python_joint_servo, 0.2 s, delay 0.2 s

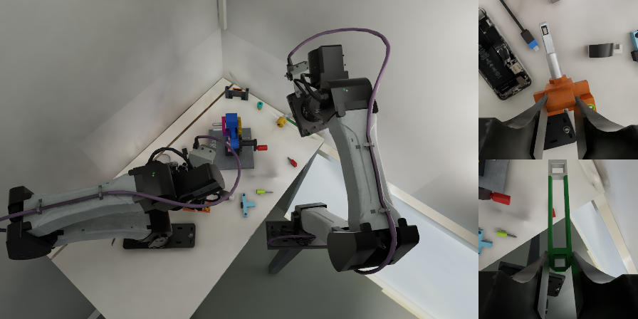R joints 6 61 76 -74 0 -15, 211 -192 242, 51 5 -86, 33 -93 14, 25. L joints -73 42 37 -65 -27 -47, 89 95 104, 53 -17 -83, -35 -93 -4, 29. Camera -192 -8 837, 47 -2 -88, -2 -100 1
right.servo_j([0.109, 1.071, 1.323, -1.286, 0.000, -0.267])
right.gripper.move(0.025)
left.servo_j([-1.283, 0.729, 0.645, -1.133, -0.474, -0.825])
left.gripper.move(0.029)

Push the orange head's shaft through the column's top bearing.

right.gripper.move(0.011)
left.servo_j([-1.021, 0.648, 0.621, -0.973, -0.182, -0.266])
left.gripper.move(0.014)
